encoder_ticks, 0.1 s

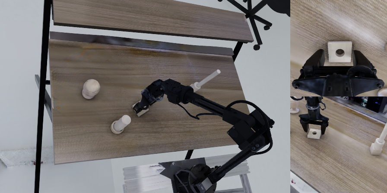R joints 22 15 29 1 45 -5, 270 109 30, 1 0 -100, -44 90 -1, 51. Camera 15 501 779, 32 -45 -83, -19 -89 41
2296,2216,2381,2058,2565,1990,51

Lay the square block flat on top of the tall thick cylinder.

2301,2216,2382,2058,2565,1989,52
